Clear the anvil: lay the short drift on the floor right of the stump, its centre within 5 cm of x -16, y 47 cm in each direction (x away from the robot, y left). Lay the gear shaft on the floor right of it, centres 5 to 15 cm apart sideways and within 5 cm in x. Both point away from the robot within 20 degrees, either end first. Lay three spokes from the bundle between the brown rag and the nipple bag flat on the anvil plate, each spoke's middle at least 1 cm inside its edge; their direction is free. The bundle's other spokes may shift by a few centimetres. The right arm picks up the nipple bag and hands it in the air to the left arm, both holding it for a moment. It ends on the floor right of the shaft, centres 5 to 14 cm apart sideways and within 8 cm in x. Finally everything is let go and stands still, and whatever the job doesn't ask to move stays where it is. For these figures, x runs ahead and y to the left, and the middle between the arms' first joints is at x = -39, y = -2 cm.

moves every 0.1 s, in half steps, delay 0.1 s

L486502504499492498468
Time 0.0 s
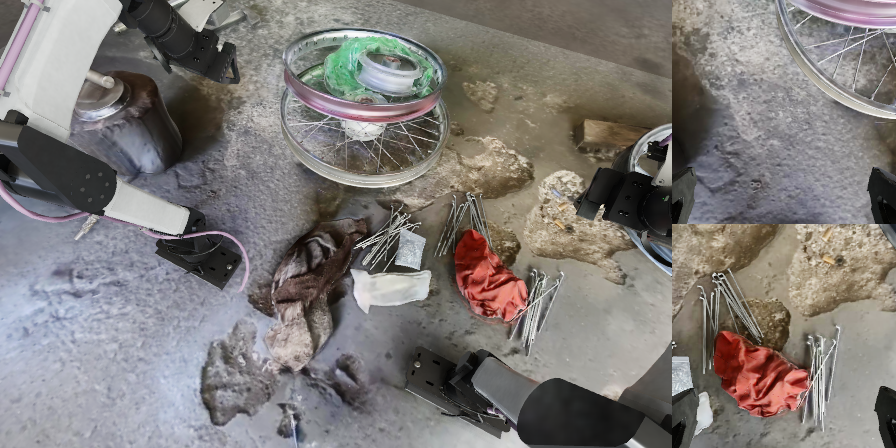C565 R604603302522588541590498457090 L443606381520589540591498458090

L473502508499484498468
L438506519496466495483
L409510527494448492500
L390512533493436490500
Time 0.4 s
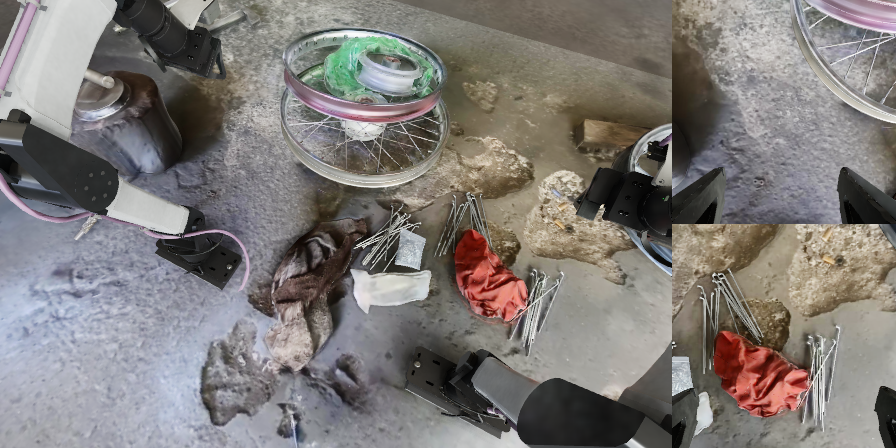C565 R604603302522588541590498457090 L436606383516589542595498467058

L389514536492432488500
L391514540494432485500
L389510541496430486500
L386502544499428487500
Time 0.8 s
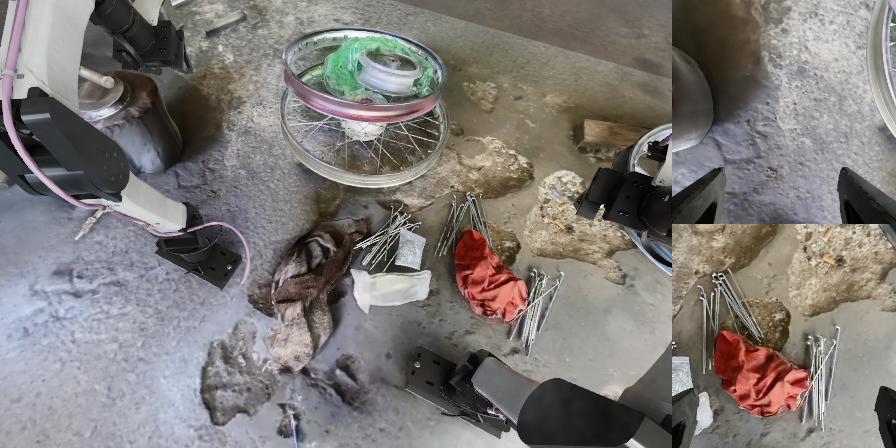C565 R604603302522588541590498457090 L417610387505592540600493504058

L386496544501428488500
L382494544500426489500
L379498543500426489500
L377500539498424490500
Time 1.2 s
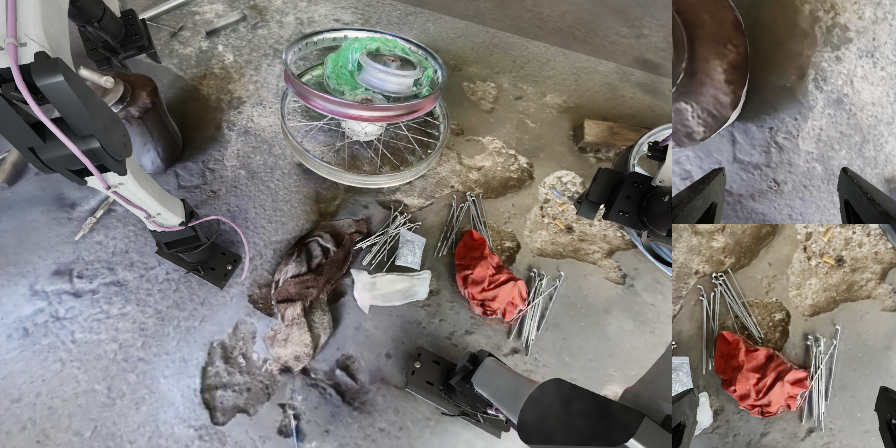C565 R604603302522588541590498457090 L399612394496593538591487540058

L378504535496424491500
L377508533494424492500
L378514530493426490500
L390524523491436491500
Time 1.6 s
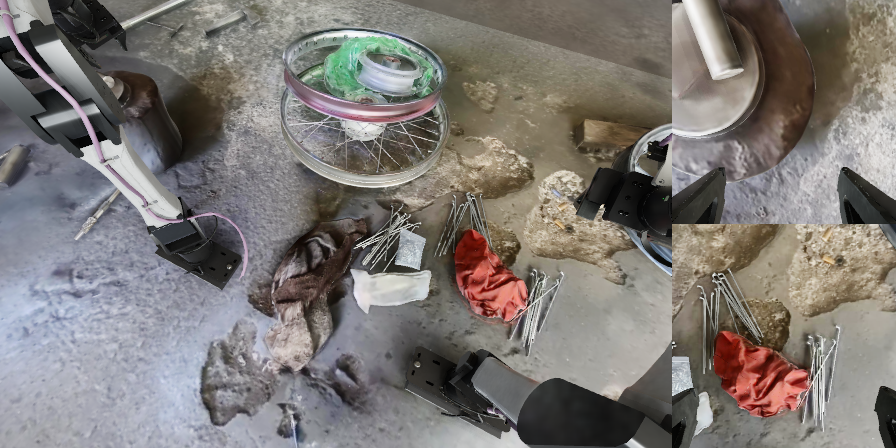C565 R604603302522588541590498457090 L379613402487593533570484570058

L401530518491446491500
L417536515492458492500
L426540515493468494500
L443538510494480496500
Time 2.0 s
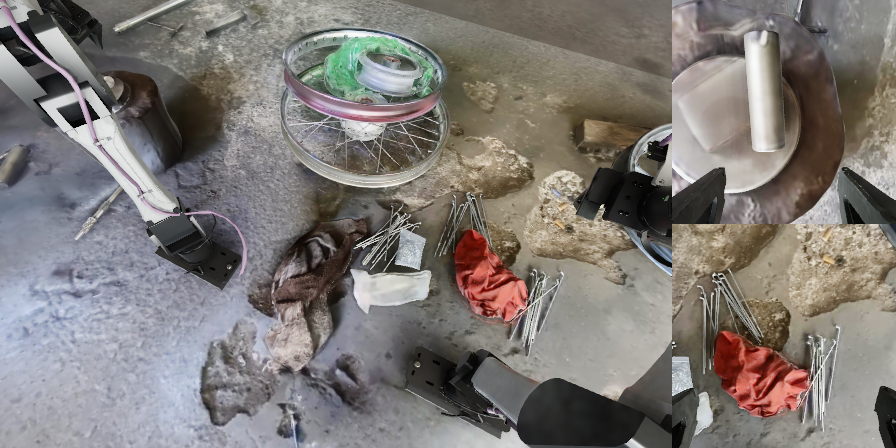C565 R604603302522588541590498457090 L363618407483595527549484585058

L457532506495488498500
L473516499498492501500
L484502498501494502500
L488498499
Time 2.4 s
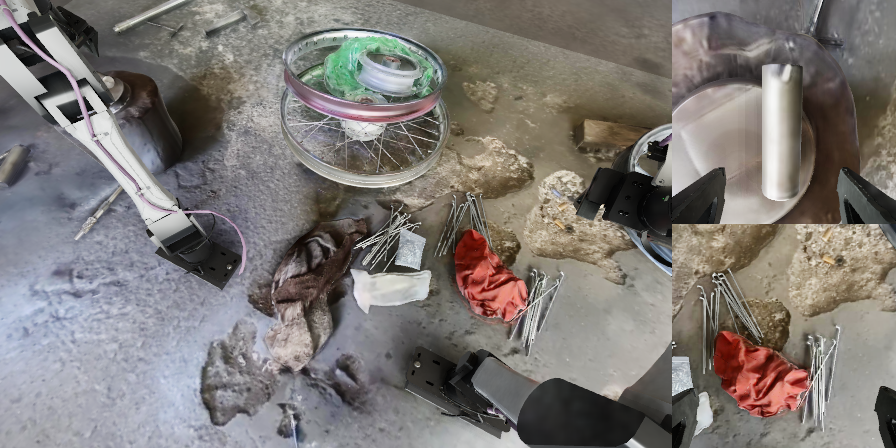C565 R604603302522588541590498457090 L358623408484596524545485588058

L490498498
L491498495
L491500495
L491500495
L491500495
L493500494
L493500494
L493500494
L493500494
L493500494
L492500492
L492500492
L493500494
L493500494
L493500494
L493500494
L493500494
L493500494
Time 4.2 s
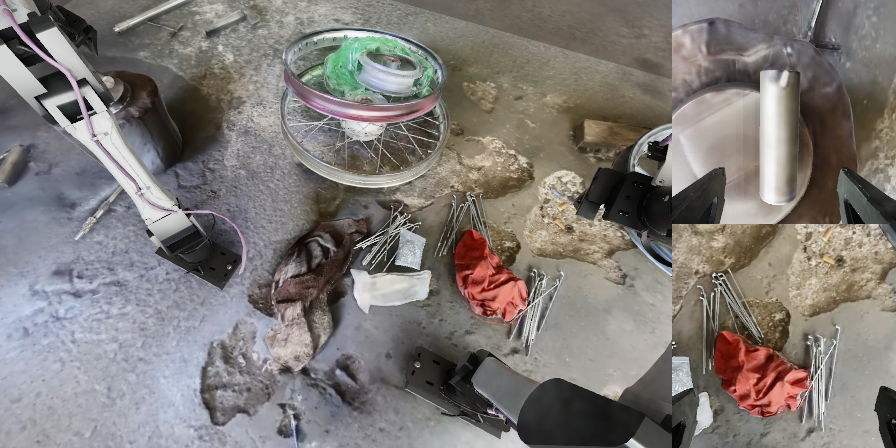C565 R604603302522588541590498457090 L358623409483595525544484588058

L493500494
L496500495
hold
hold
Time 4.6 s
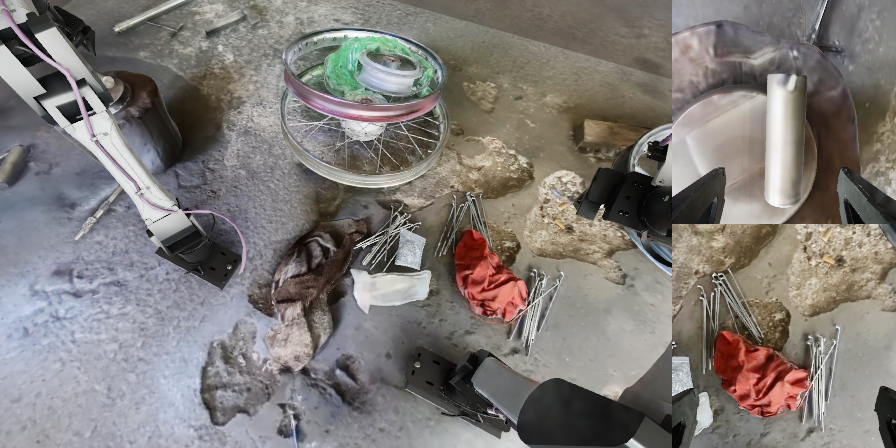C565 R604603302522588541590498457090 L357623408483595525543485589058

hold
L501504502496504500500
L501506506493508499500
L501512508489510496500
L504520509486512493500
L508524503485510491500
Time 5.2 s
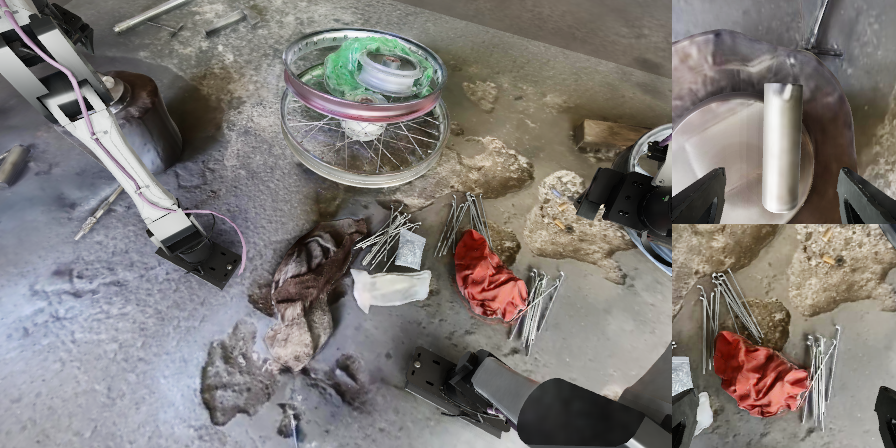C565 R604603302522588541590498457090 L355623410483595524543485589058

L513524499488510492500
L514524496489508494500
L512520497492506497500
L511524500494506496500
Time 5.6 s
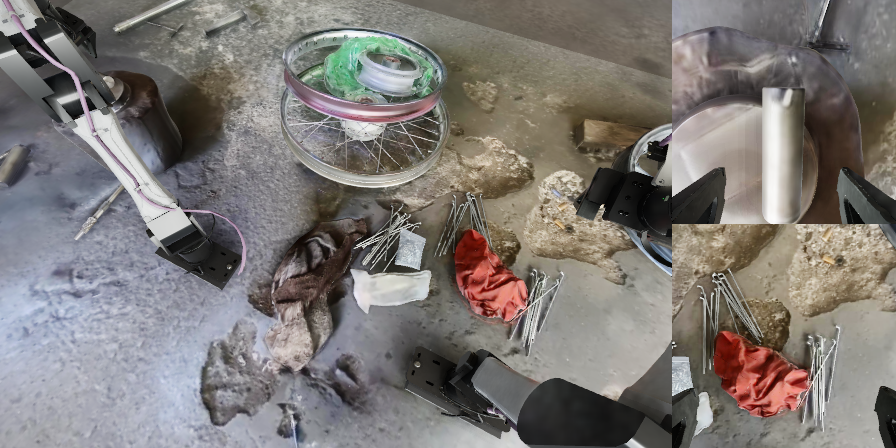C565 R604603302522588541590498457090 L355625410485597521545488589058

L509530500491506495500
L506522504495506498500
L505520507497506497500
L503526507494506496500
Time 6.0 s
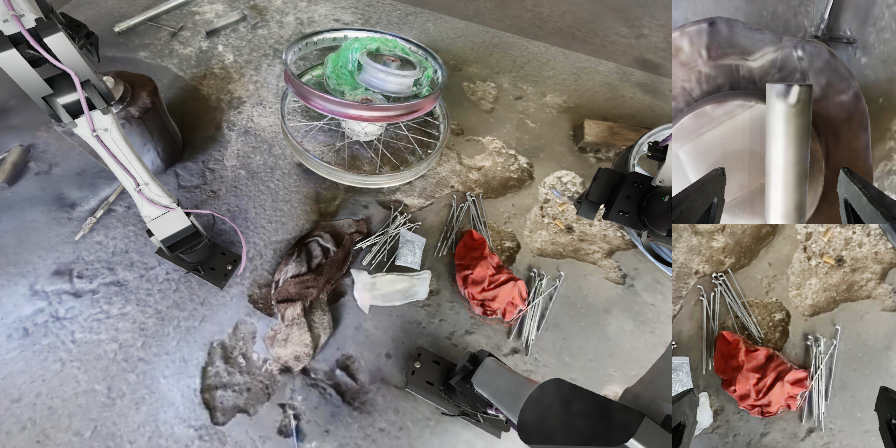C565 R604603302522588541590498457090 L355627410486597518545489589058

L505530507494506496500
L506534508494506496500
L506530508494506496500
L505526507494506496500
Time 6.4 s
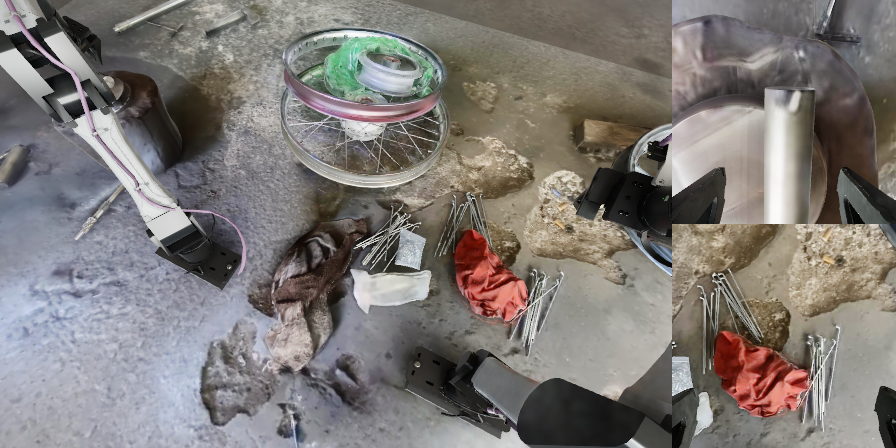C565 R604603302522588541590498457090 L355630410487598517545490589058

L505528507494506496500
L503528507497506497500
L506524508497506499500
L506528508497506497500
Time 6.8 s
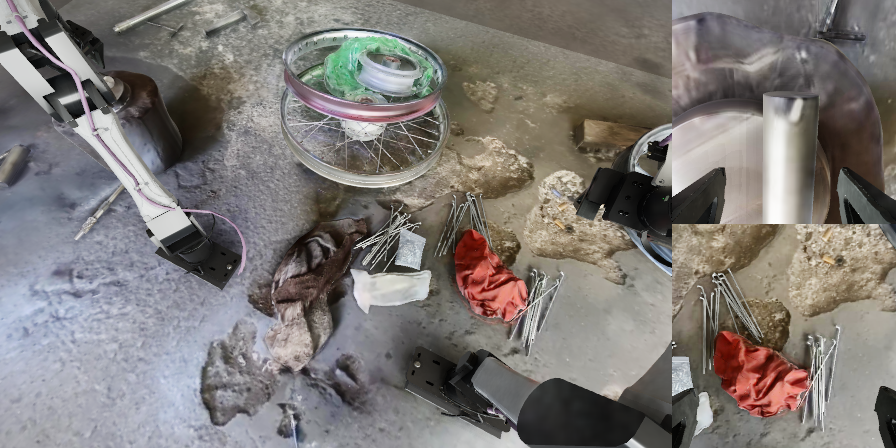C565 R604603302522588541590498457090 L355633410488598516545491589058

L506524508497506499500
L505522507
L505526507497506499500
L505524507
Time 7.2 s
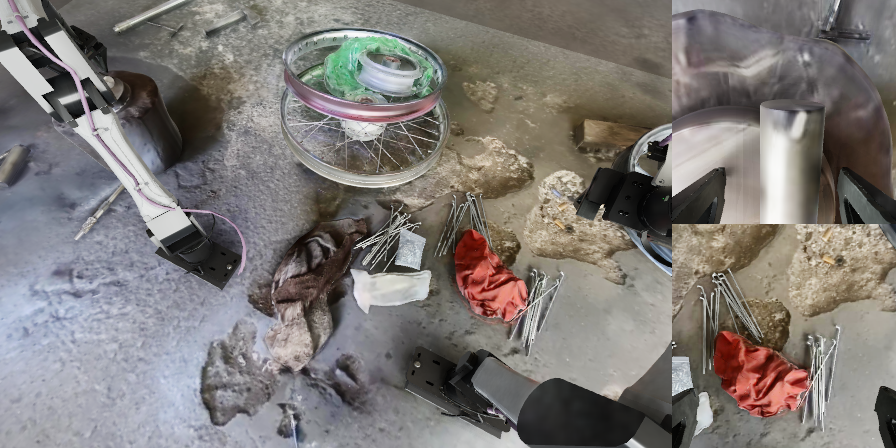C565 R604603302522588541590498457090 L355635411489598515545492589058

L500500500500500500500
hold
hold
hold
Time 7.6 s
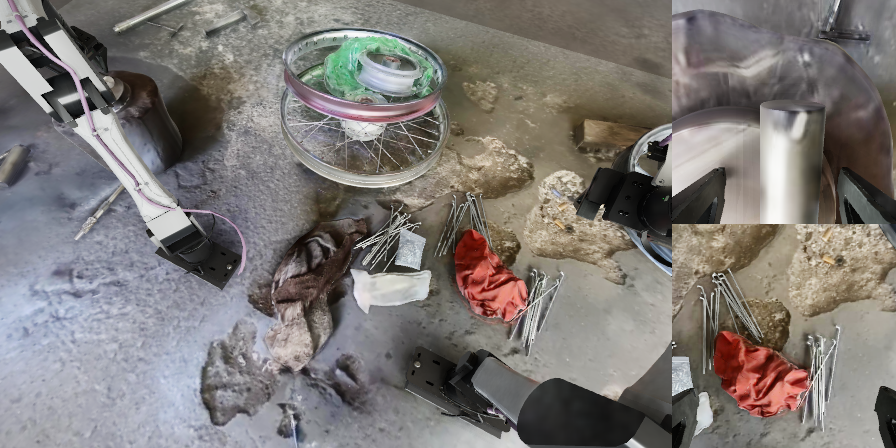C565 R604603302522588541590498457090 L355635411488598515545491589058

L501504502500502500460
L501510502499502498460
L503510501497502499460
L503512497497500499472
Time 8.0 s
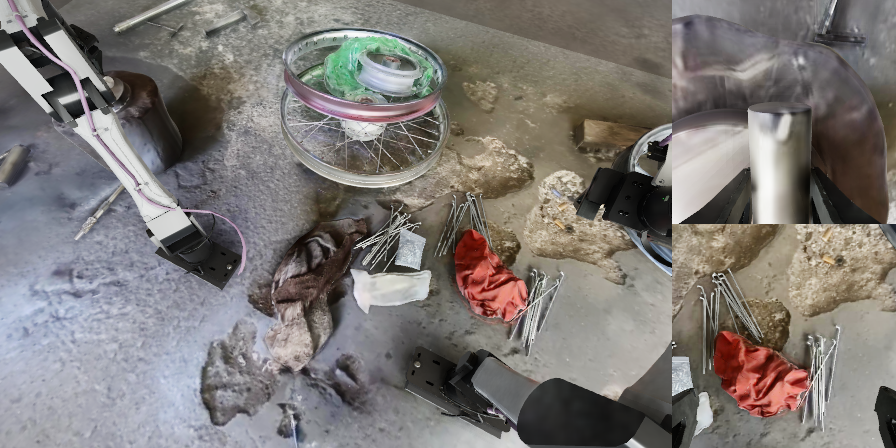C565 R604603302522588541590498457090 L355635411488598517545490589028

L505492496498500501472
L507474495501500502472
L524442485502508504490
L540412478504514505490
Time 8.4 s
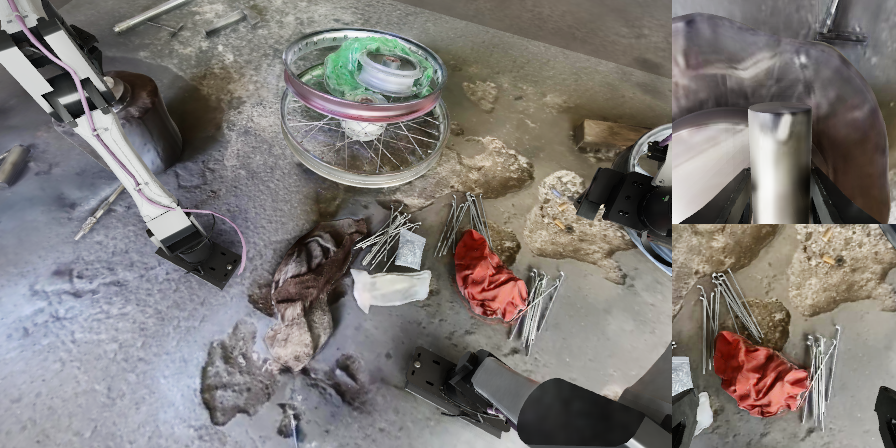C565 R604603302522588541590498457090 L355635411489598516545491589028

L581414460505536507490
L618422441505554507490
L653432426506572508490
L662434430510580509490
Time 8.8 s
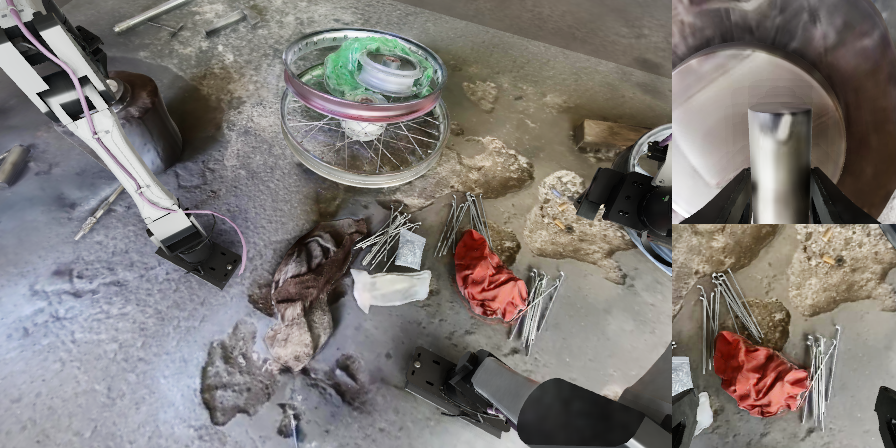C565 R604603302522588541590498457090 L365631402492599511556495583028

L652446439517584510490
L645464442517584508490
L640494445514588507490
L635514449513592505490
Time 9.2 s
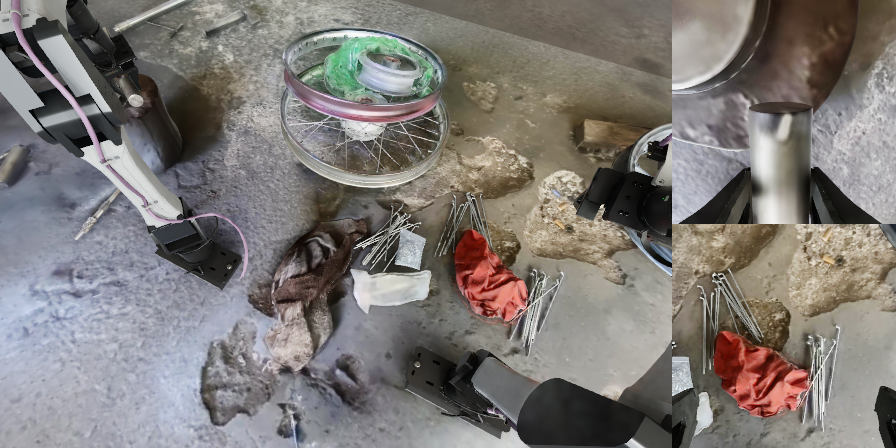C565 R604603302522588541590498457090 L390627389496599512584497554028

L614552460514594502490
L593580474514594502490
L559610496516588502490
L537626514521584502490
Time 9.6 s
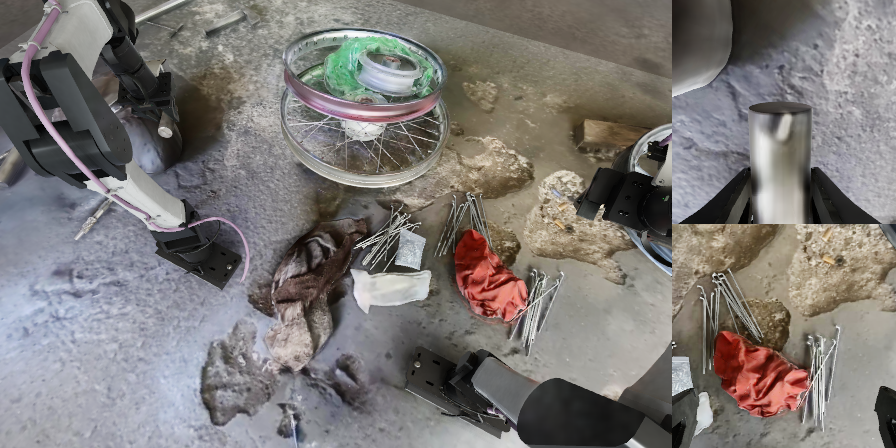C565 R604603302522588541590498457090 L407639378502600509599497513028

L521628532524578500490
L512624543527576501490
L510604548526566499490
L508590547523556498490
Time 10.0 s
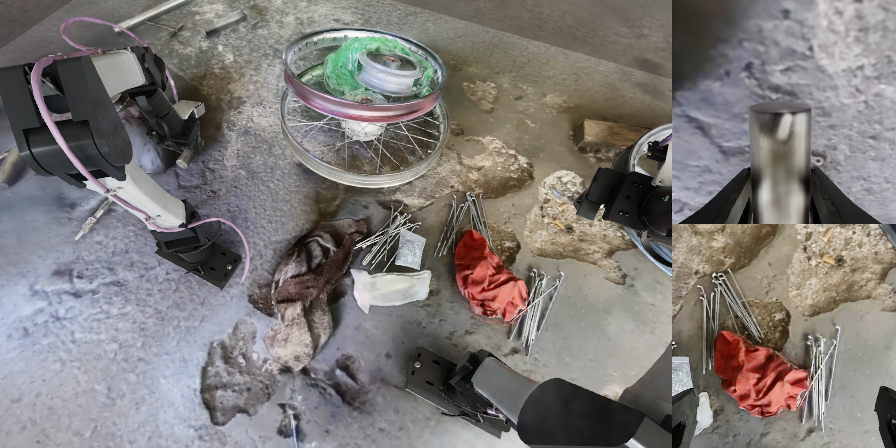C565 R604603302522588541590498457090 L410662376505600507598496478028

L510558542523540497490
L510538537521530497490
L511528530518520496490
L512528523515514495490
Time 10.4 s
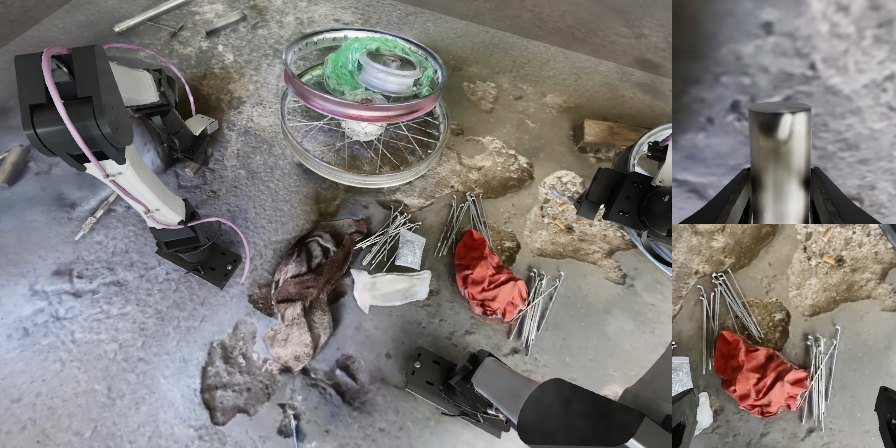C565 R604603302522588541590498457090 L410674379506599510592499461028

L514530516510510493490
L514530511510508493490
L514526511510506493490
L514524511510506493490
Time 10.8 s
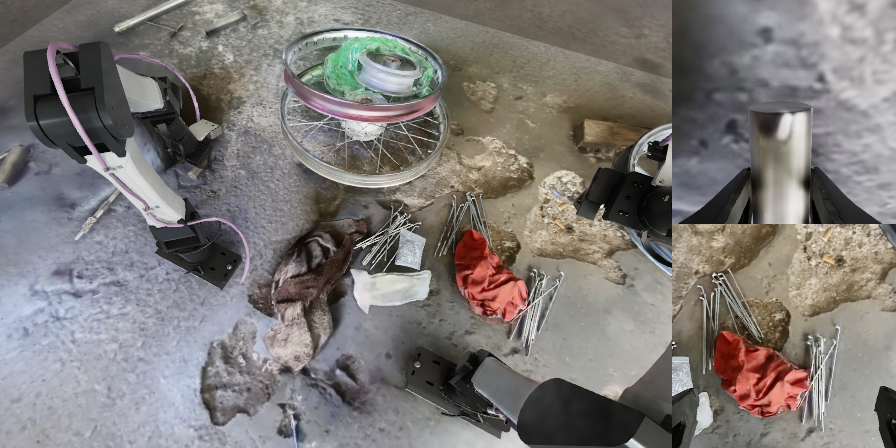C565 R604603302522588541590498457090 L409679380506599512591500458028

L514514511508506494490
L515510513508504494490
L515510513508504494490
L514510511508504494490
L512510512508504494490
L512510512508504494490
L512510512508504494490
L515510513508504494490
L515510513508504494526
L514510511508504494526
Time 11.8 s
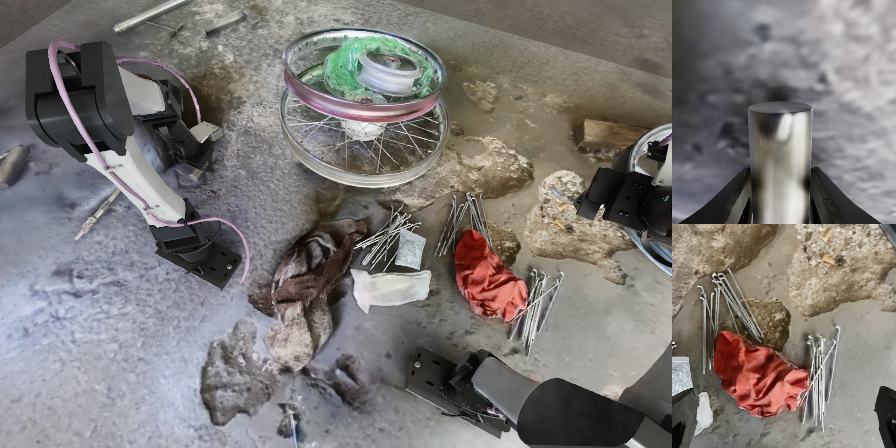C565 R604603302522588541590498457090 L409680380506599512591500458029

L512510512508504494523
L516508502505504491500
L517508495501504493500
L518508492500506491500
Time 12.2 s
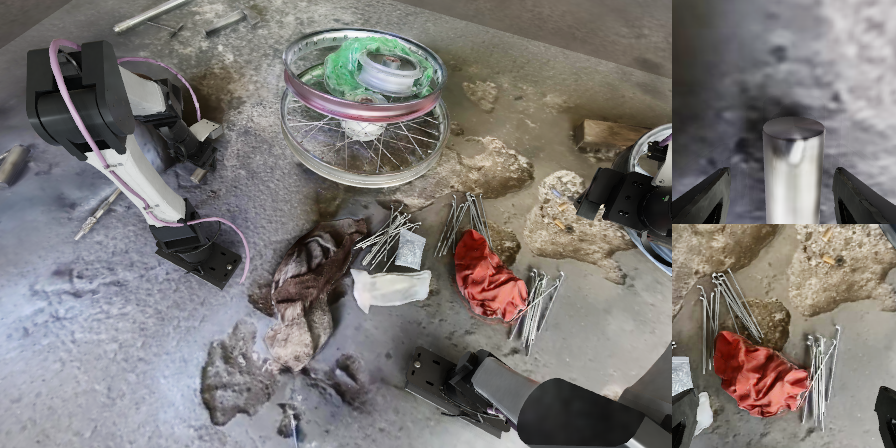C565 R604603302522588541590498457090 L409681383505599516591502458053

L517490490499506492500
L517472490499504492500
L512438482499504492500
L506404480501504493500
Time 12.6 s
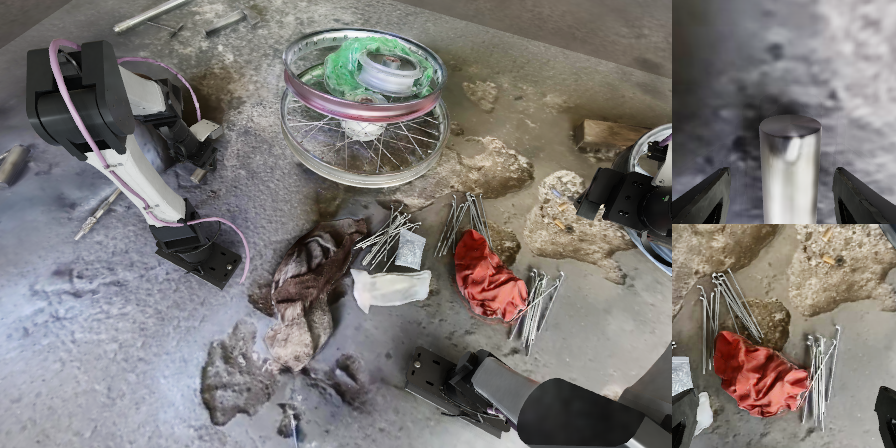C565 R604603302522588541590498457090 L409680382506599514591501458053

L480404445504504494500
L460424406501506493500
L446460364496506491500
L450486343491512491500
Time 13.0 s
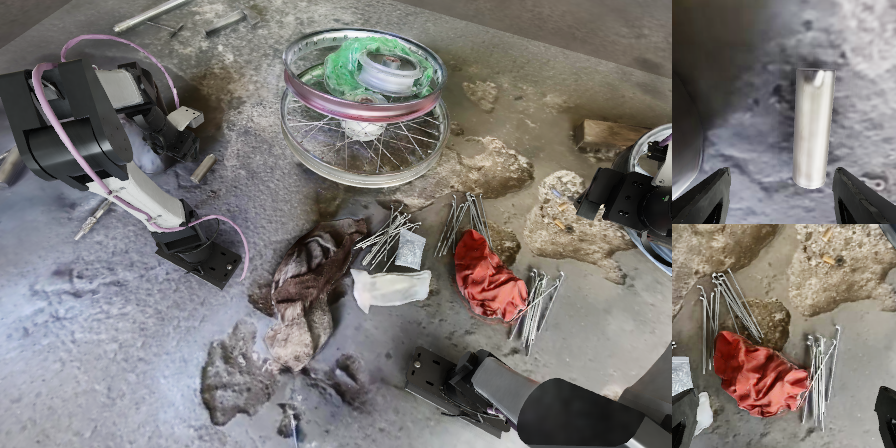C565 R604603302522588541590498457090 L401665376503598520592505462053

L453498344491516489500
L449498356495520489500
L434500381496524491500
L422504399495526493500
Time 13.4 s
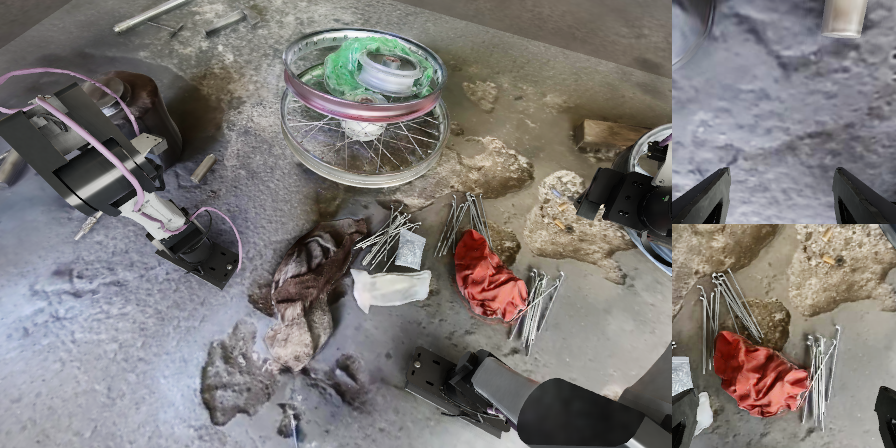C565 R604603302522588541590498457090 L386664352503599515595502468053

L403508440492526497500
L379508473490524502500
L366512503487520506500
L360516516486514508500
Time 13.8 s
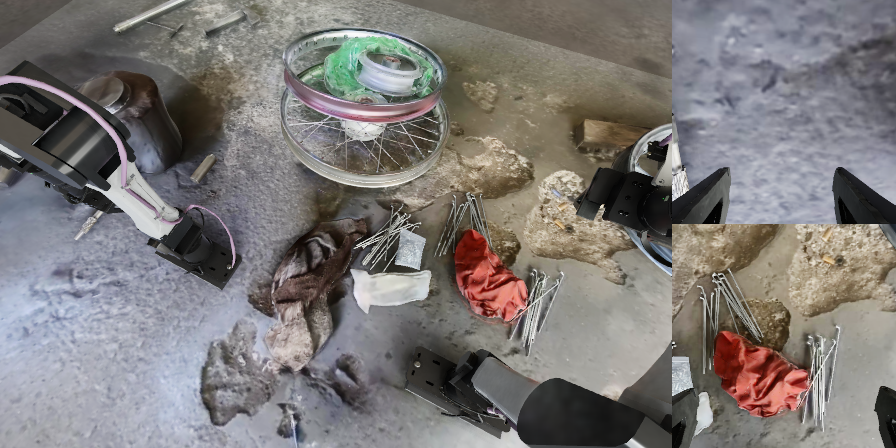C565 R604603302522588541590498457090 L368665341506599509593498464053

L386528515489510509500
L413538510490506507500
L458540503493504503500
L479538503
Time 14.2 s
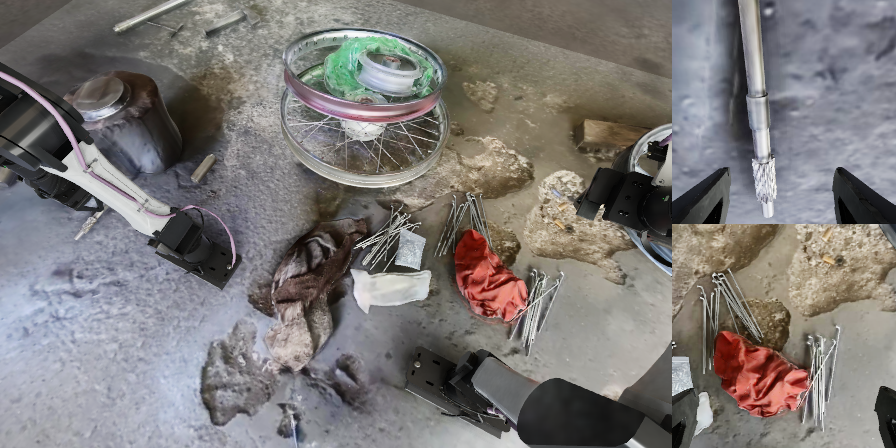C565 R604603302522588541590498457090 L349671344502600501592499460053

L494522501
L501512502
L509508500
L513508501
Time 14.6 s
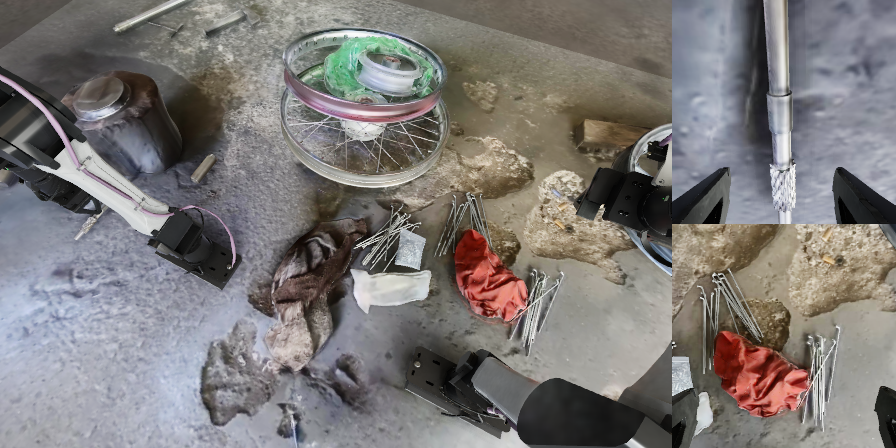C565 R604603302522588541590498457090 L346674344499600500592501460053

L515508500502504495500
L515508500502504495500
L515508500501504493500
L517508499501502493500
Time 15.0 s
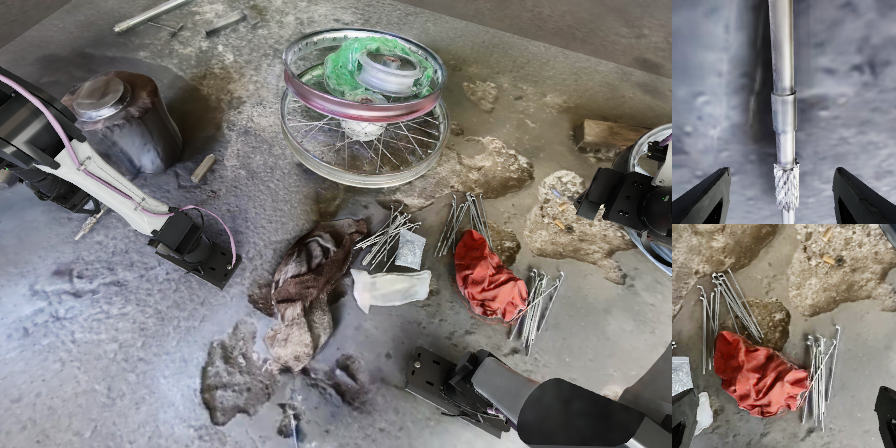C565 R604603302522588541590498457090 L346674344499600500592501460053

L517508499501502493500
L517508499501502493500
L517508499501502493500
L517508499501502493500
L517508499501502493500
L517506499501502493500
L515504500502502495500
L509502500
L507502501
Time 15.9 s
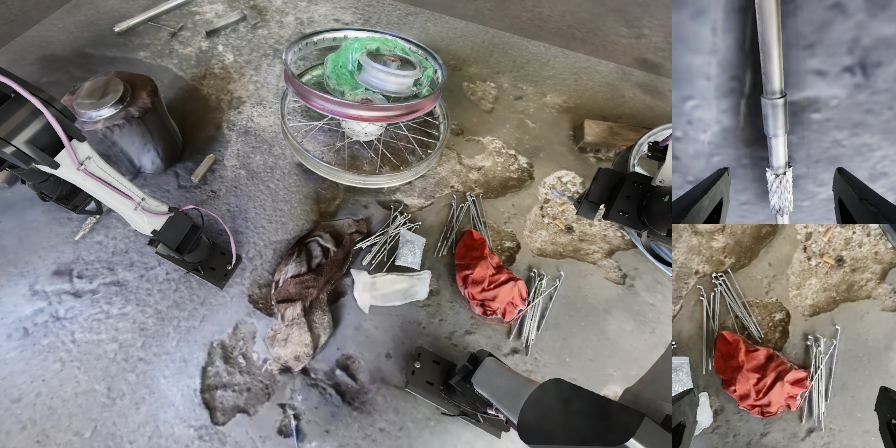C565 R604603302522588541590498457090 L347674343500600500591500459053

L505500502
L505500502
L505500502
L503498503
L503498503
L503498503
L503498503
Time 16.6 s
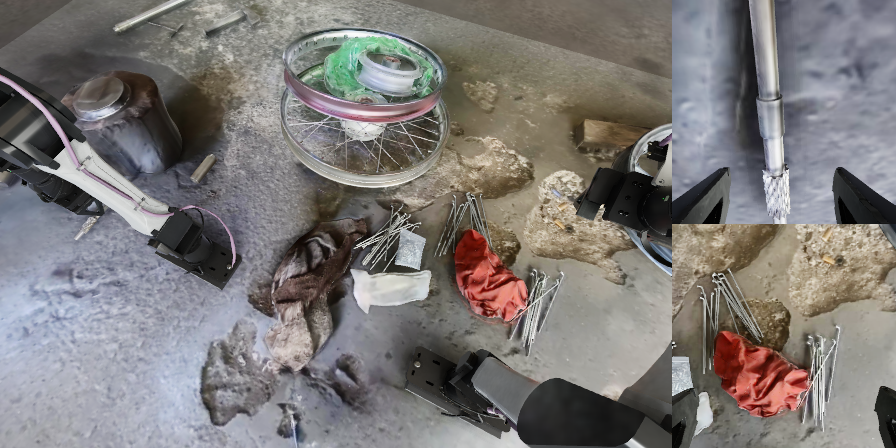C565 R604603302522588541590498457090 L347675343501600500591499459053

hold
L498502501
L494506501502498499500
L494506501
L489508500
L485508500501496502500
L481508502
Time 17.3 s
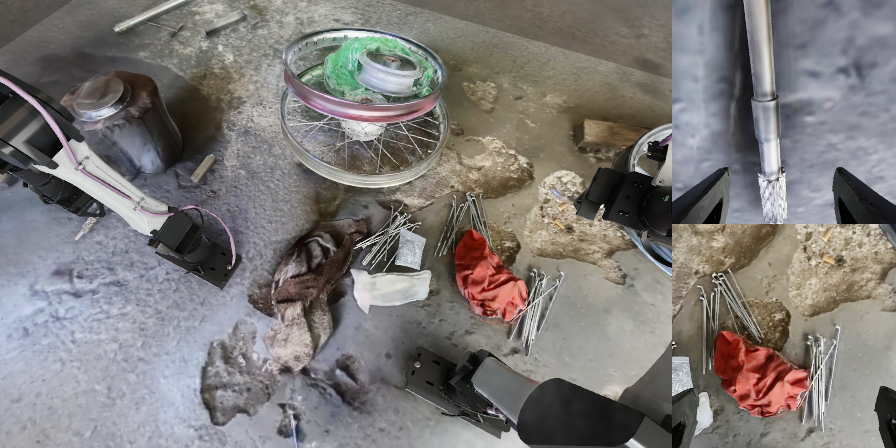C565 R604603302522588541590498457090 L348676343503600500591497460053

L479510503
L478510505
L478508505502498505500
L481510506502498505500
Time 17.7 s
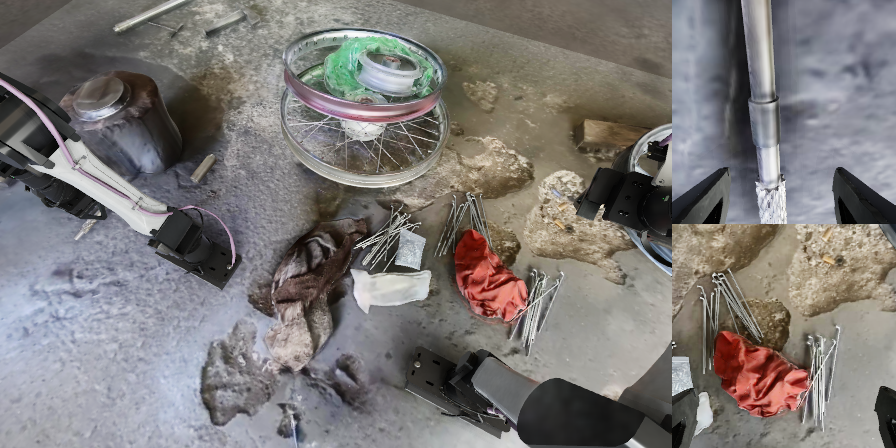C565 R604603302522588541590498457090 L347678342504600500592496460053

L483512505502498505500
L485512506
L487516506
L491518504
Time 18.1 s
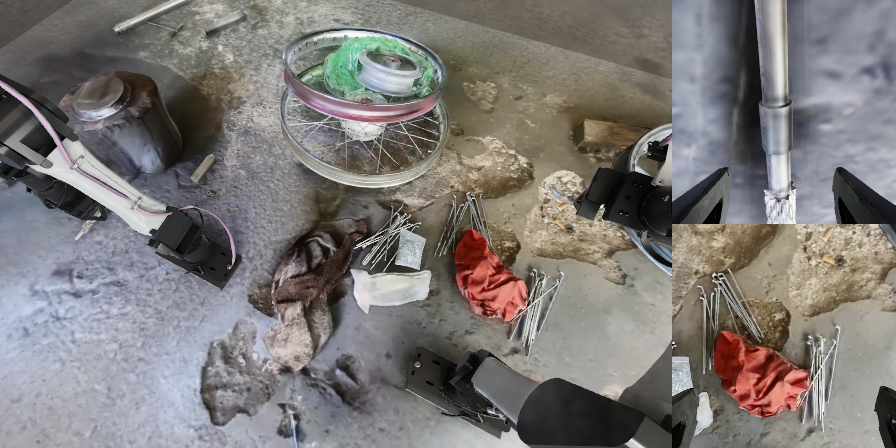C565 R604603302522588541590498457090 L346680343503600500592498461053

L495518502
L495518502
L493518503
L493518503
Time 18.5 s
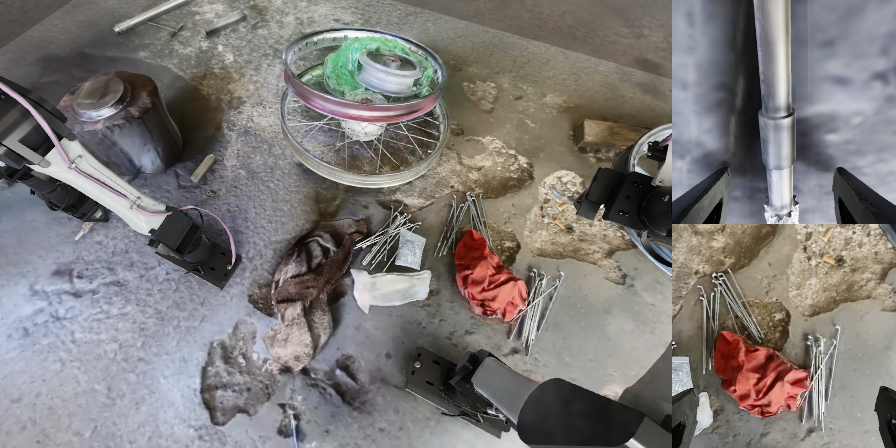C565 R604603302522588541590498457090 L346683343503600500592498461053

L500500500500500500500
hold
L500498500
L500496500
L500494500
L500492500
L500492500
L500490500
L500488500
L500486500
L500486500
L500486500500500500460
L500486500500500500460
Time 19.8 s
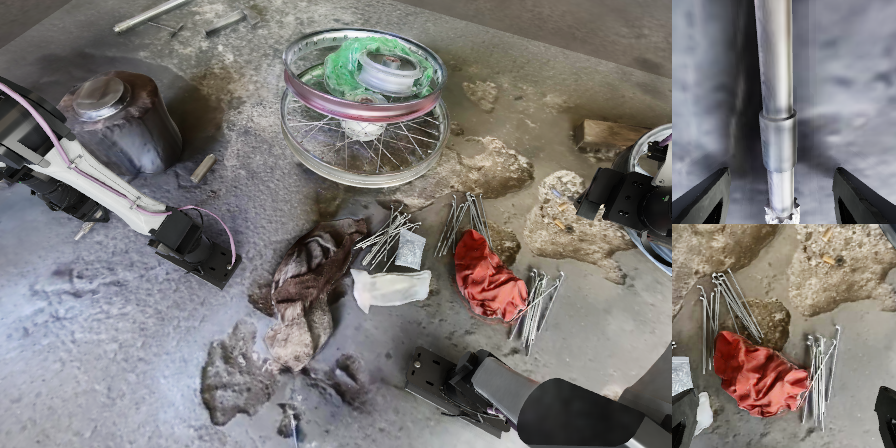C565 R604603302522588541590498457090 L346683343503600500592497461044

L498486501501500502465
L496486502501500502486
L495486502502500504486
L495486502502500504486
